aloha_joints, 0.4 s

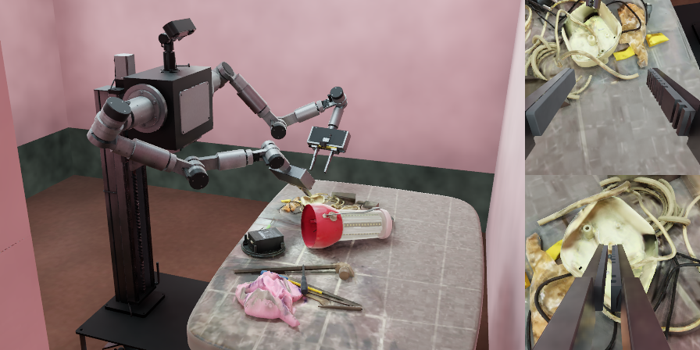R joints 144 -128 -103 -31 9 55 -31, 432 237 64, 32 59 -74, 89 -46 1, 4. L joints -129 -75 78 -73 -53 125 92, 433 387 118, -12 -67 -74, -99 17 0, 54. Camera 940 -1679 862, -32 88 -34, 94 34 0
[-2.252, -1.302, 1.366, -1.271, -0.918, 2.185, 1.601, 0.59, 2.507, -2.236, -1.798, -0.549, 0.164, 0.954, -0.533, 0.04]

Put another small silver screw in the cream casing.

[-2.249, -1.309, 1.368, -1.279, -0.915, 2.186, 1.593, 0.60, 2.492, -2.229, -1.801, -0.480, 0.181, 0.877, -0.559, 0.18]
